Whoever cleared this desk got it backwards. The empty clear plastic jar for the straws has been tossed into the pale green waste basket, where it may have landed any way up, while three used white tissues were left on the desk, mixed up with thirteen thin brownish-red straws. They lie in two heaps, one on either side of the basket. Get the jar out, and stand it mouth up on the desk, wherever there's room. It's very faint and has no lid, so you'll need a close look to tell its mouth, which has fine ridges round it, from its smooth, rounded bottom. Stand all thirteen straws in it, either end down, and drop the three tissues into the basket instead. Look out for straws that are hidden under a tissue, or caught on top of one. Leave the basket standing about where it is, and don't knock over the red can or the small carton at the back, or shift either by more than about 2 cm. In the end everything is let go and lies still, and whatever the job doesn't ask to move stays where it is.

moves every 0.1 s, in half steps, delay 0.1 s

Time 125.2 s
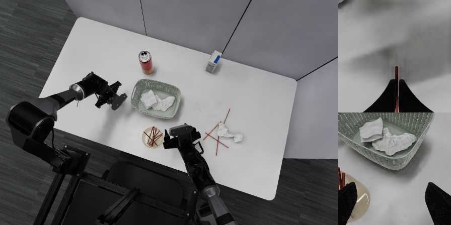C577 R511704278474573564596510527077 L441730315503600506439506421002

R587540492454504475500 L570422526522456472499
R588538490455502477500 L572420525521456468499
R589536493457500478500 L572416520519456465499
R588534495458500481500 L575412519519458463499
R588532495459500483500 L577408516517458459499
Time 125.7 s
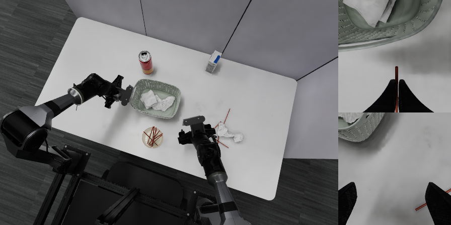C577 R529711278489590542597501523077 L452718318513598518466521409002

R588532495460498486500 L578406512515458458499
R591532494462496487500 L576406507512458455499
R591532494464496488500 L576406502510460454499
R589532493465496490500 L574410497507462451499
R588532490467496491500 L574410492506464450499
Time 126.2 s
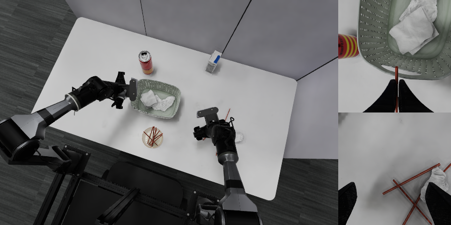C577 R546716279497598520597499524077 L464706318526592529497531405002

R585532487469496495500 L574414488505466447499
R582532485469496495500 L573416481503468446499
R572528483473498496500 L570422473499470445499
R559524481477498498500 L568428467496472443499
R544518481482498501500 L564434461493474444499
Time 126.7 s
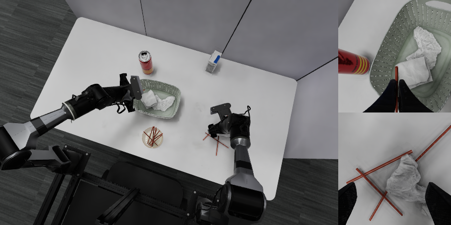C577 R561721280500600504597499526077 L476694314544582537526528408002

R533514482485498500500 L564436457492476441499
R520508485489498499500 L560440451489480442499
R513506486491500500500 L557442447487484441499
R509504486491500500500 L552446440487488441499
R509504486493500501500 L546450438486488440499
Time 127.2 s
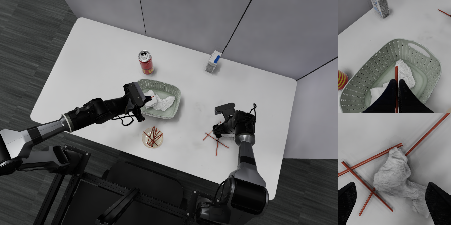C577 R565723279500600500596500527077 L486689305560570539544511411002

R506506487494502499500 L533454458490490456499
R506506487494502499500 L526456463490492460499
R505504489494502499500 L522456466491496463499
R504504491 L519458465491496463499
R503502495 L516460474493498468499
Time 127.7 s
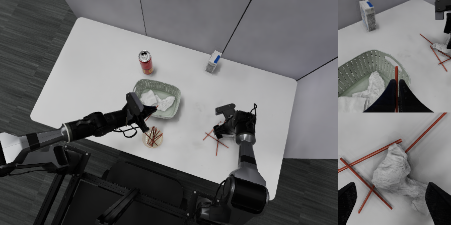C577 R566723277500600497596501527077 L492687294574556536550489414002

L515460478496500472499
L512460479497502474499
L512460479497502477499
L511460481497500477499
L510460483500500480499
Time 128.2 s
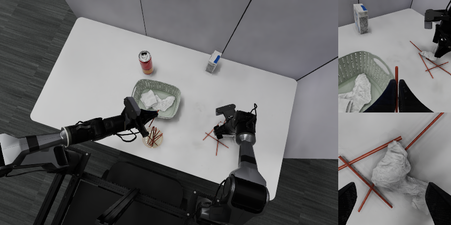C577 R566724277500600496596501527077 L493687290580550534549479415002

L509462484498500479499
L507462485498500479499
L507462490498500481499
L507462494500500485499
L506464496502500486499
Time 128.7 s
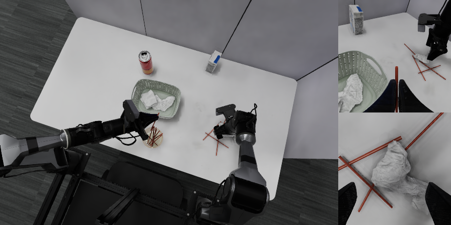C577 R566724277500600496596501527077 L494686287582547532548474416002

L505464498503500488499
L505464498503500488499
L507464499505500489499
L506470501504500491499
L505478503503500493499
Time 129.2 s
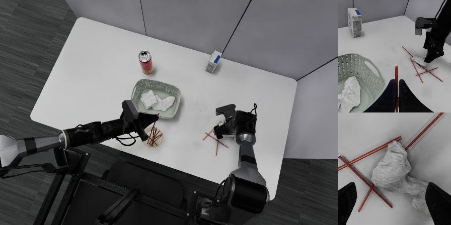C577 R566724277500600496596501527077 L494684286583545532547473416002

L504486502
L504492502
L502496501
hold
hold
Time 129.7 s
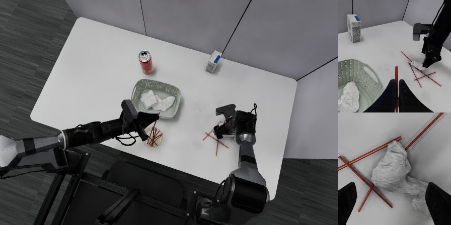C577 R566724277500600496596501527077 L494682286585542533546473415002

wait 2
R498510504 L499514497
R497520505 L501528494
R497536507 L498554486500502500499
R497550507 L494582480498504504499
R497554507 L488598474497506505499
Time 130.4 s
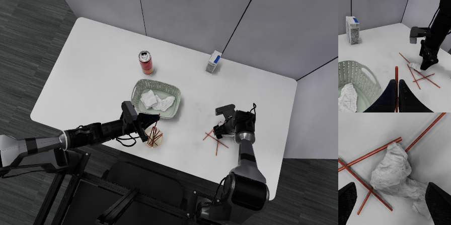C577 R566726277499600495596502526077 L495682286586539533545473415002

R497552503 L483598470497506505499
R497542503 L478590468498506504499
R497536501 L476584467499506502499
R497526501 L474570470
R498520499 L475560473498504504499
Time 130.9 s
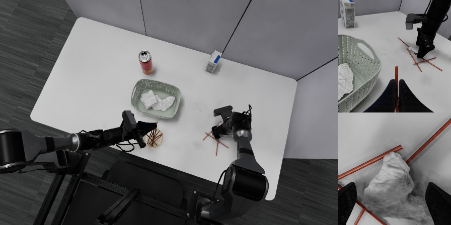C577 R566735278500600496597502526077 L491700280587540530542472414002

R496514498502500501477 L479544479
R496510498500500500477 L482536487
R496508498500498500460 L486528491498502504523
R496508498500498500460 L489524495498500504523
R496508498500500500460 L490520498497500505516
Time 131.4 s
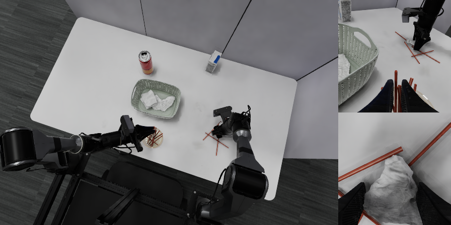C577 R566736278500600496597501526056 L489704277588539528540472413008

R496508498500500500460 L492520498499500506500
R496496500500498500460 L486510496499500506500
R496484500 L480498495498500508500
R483466514502494501490 L467476496498498510500
R470448528504492500490 L454458499497496512500
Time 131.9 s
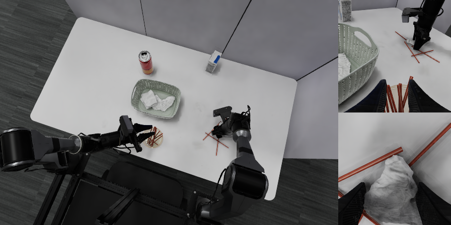C577 R566736278500600496597501526055 L488704277588539528540472413023

R452436542508488502490 L439464509496492518500
R444434549511488501490 L426476517495488526500
R435438549512486503490 L417490521491486533540
R432440548512488503490 L413496522489486534540
R427440543511488505490 L415494522490486531540
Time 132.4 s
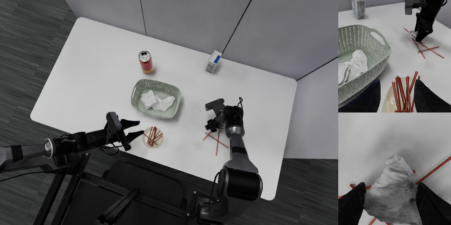C577 R557727286501600500593499536055 L476695279581550532548475416047

R426438541511488505490 L415490522492486527540
R424438535511488505490 L417486521496486522530
R421436532511488505490 L417482521499486522514
R421436528510488507490 L420478520501486518500
R418436524510488507490 L421476519502486514500
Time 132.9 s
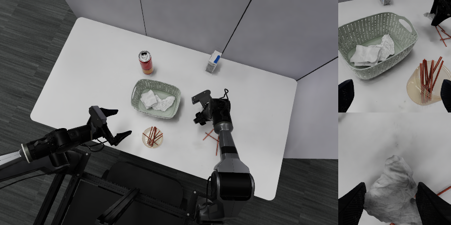C577 R542719294499600506589498545055 L459691284568562539560482422099

R418436520510488507490 L421476519505484513500
R416436519510488507490 L422476517508482512500
R417436517509488509490 L426478517508482510500
R416436514509488509490 L426480517510482511500
R415440513509490509490 L437482513508484510500
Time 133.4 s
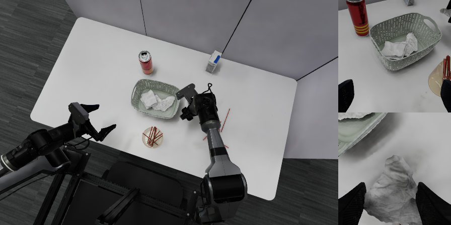C577 R527709298496599512584497554055 L444685288559564550570490430099

R413444513511492509490 L447486506507488510500
R412448514510494511490 L461490504506492507500
R411454516508496510490 L471494502503494508500
R411464521508498510490 L486498498
R409474524507502510490 L493500497
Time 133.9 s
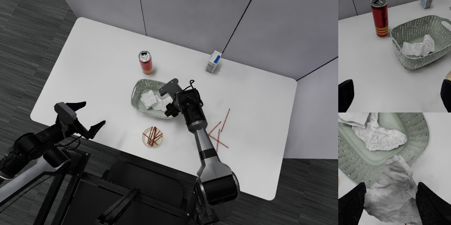C577 R510701302491598518581497559055 L435682290552562558576497435099

R412488532506506511490 L495500497
R418498539506510511490 L496500498
R423510542507514510490 L496500498
R427516543507516510490 L496500498
R447510533507512508490
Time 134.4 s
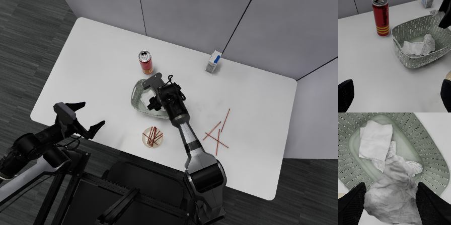C577 R495701308487597522583499555055 L435682290552563558576497435099

R458512529507510508490
R465512528507508508490
R465512528507508508490
R470506522508504506490
R480506515507502503490
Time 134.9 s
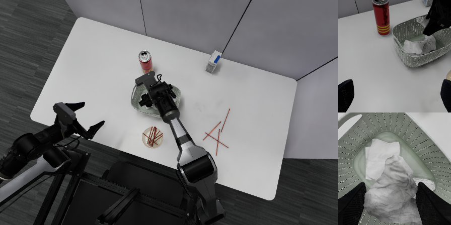C577 R486708313485596524587501549055 L434682290551563558576498435099

R485504513507502503490
R489506510505502503490
R490510507
R492512503
R495512502
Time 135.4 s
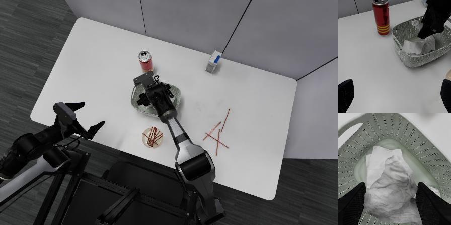C577 R484711315484595527588501548055 L434682290551563558576497435099

R495512502
R497506503
R497502503
R497496503
R497494503
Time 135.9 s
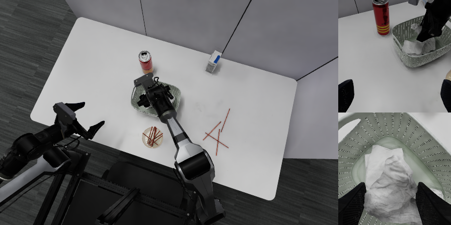C577 R484714315484595527588501548055 L434682290551563558576497435099

R497494501
R497494501
R497494501
R497494501
R497494501
R499494502
R499494502
R499494502
R499496502
R499496502
R500496500
R500496500
R499496502
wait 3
R500498500500500500525
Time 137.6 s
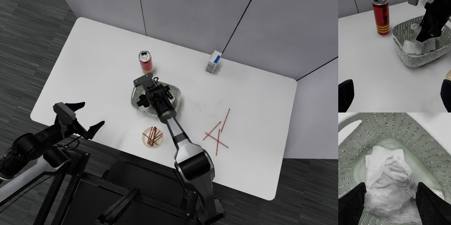C577 R484714315484595527588501548055 L434682290551563558576497435099

R500498500500500500525
R500498500500500500521
hold
R500484500
R500470500
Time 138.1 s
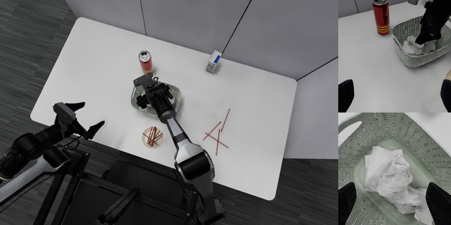C577 R483713315484595528588501548079 L434682290551563558576497435099

R524460500496506500500
R547456498492512498500
R572472496487518499500
R589488497485524500500
R597504494483526499460
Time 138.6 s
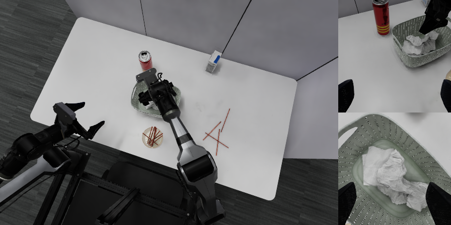C577 R489705316485595527590502543079 L434682290551563558576497435099

R595512491480526500460
R592518483480524500460
R591520478479524502479
R591520476479526502491
R590520478479526502500
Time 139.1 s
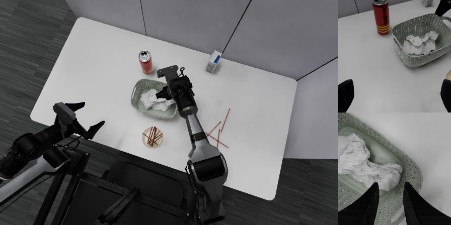C577 R508705316490597522596503527026 L434682290551563558576497435099

R588522477481526502500
R588524477481526502500
R588528477481528502500
R586528476483528503500
R587530474484528501500
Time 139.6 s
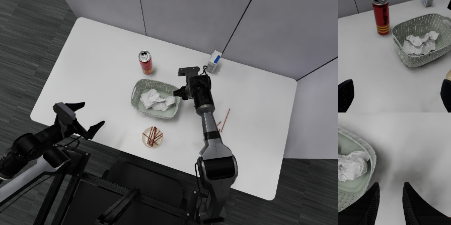C577 R526707315494599515599505509025 L434682290551563558576497435099

R585532473484526501500
R584532475484526501500
R585534473484526501500
R583538472484526501500
R585544469484526501500
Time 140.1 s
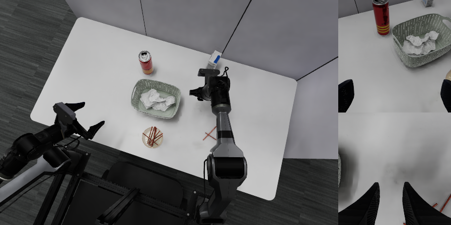C577 R543710313496599512600505491025 L434682290551563558576497435099

R583548468484526501500
R584552466484526501500
R585552464485526500500
R579552466485524500500
R558542474489518499500
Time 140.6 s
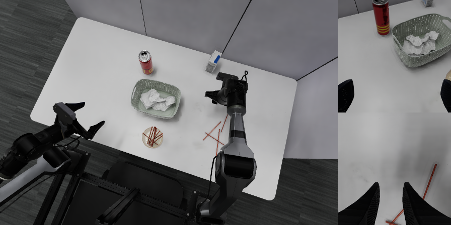C577 R558715309498600507597504476025 L434682290551563558576497435099

R548540476489514499500
R543538478491514500500
R542538475491514500500
R534534478491510500500
R530532478491508500500
